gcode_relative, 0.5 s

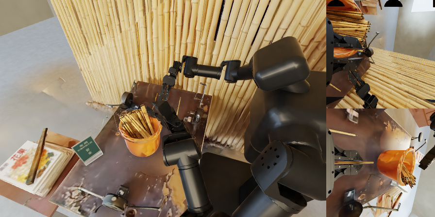R 505 -245 110, 13 73 -67, 98 -1 18, 8. L 487 -46 260, 76 -55 -33, -51 -83 22, 28. Camera 251 476 840, 22 -66 -72, -95 -32 0

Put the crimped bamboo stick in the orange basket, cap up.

T1 G91 G1 X-20.0 Y39.0 Z41.6 A7.1 B-16.7 C9.5 S0.0
T2 G91 G1 X-16.6 Y-31.1 Z12.2 A0.3 B5.9 C-13.0 S30.1
